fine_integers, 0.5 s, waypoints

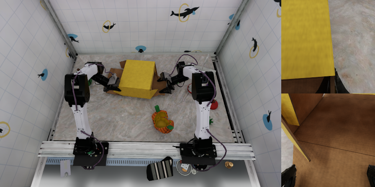R 413 -107 46, -10 87 -48, 99 10 -4, 91. L 362 165 81, -18 -76 -63, -97 24 0, 3. Camera -165 -14 946, 50 4 -87, 2 -100 -3
41295,-10657,4603,-14907,-16081,-8369,9123,36194,16467,8101,14493,-18486,6997,260

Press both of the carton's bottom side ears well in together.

41621,-10612,4872,-14795,-16061,-8676,9189,35921,16635,7851,14467,-18713,6663,0
